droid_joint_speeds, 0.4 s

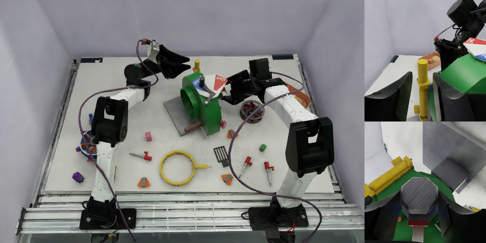R joints 9 103 80 -25 -23 78, 447 -127 164, 54 47 -69, -63 -31 -71, 52. L joints -14 140 103 83 63 -43, 508 15 264, 9 -94 33, -99 -10 0, 31. Camera -165 18 971, 51 2 -86, -1 -100 -2

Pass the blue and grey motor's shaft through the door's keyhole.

[0.01, 0.00, 0.00, 0.00, 0.00, 0.01, 0.87, 0.00, 0.00, 0.00, 0.00, 0.00, 0.00, 0.62]
